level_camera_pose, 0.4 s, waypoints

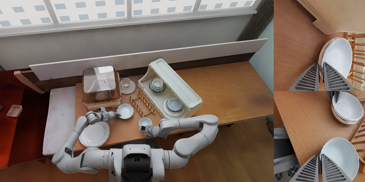R 96 1362 494, -26 89 37, 24 -31 92, 6. L -123 1385 634, 55 74 39, 60 -68 43, 11. Camera 1414, 2 84 55, 100 -3 0
R524841373474589537524469592006 L469846408555574539560432543011

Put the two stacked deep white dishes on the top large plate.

R524837374474589537524469592000 L469838409556573539560432543000
